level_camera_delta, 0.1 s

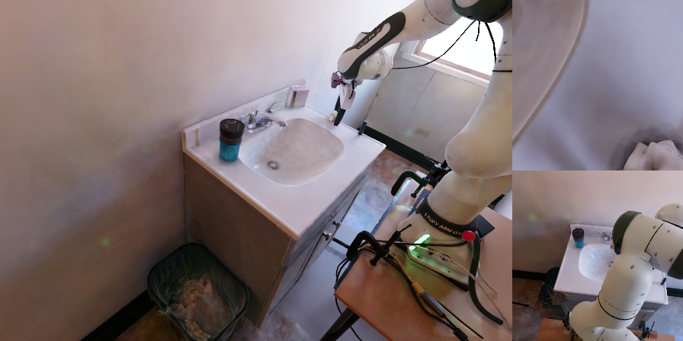R 432 553 1028, 0 100 0, 19 0 98, 79. Camera 575, 10 66 74, 99 -14 0

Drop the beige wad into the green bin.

R496501507499501501493
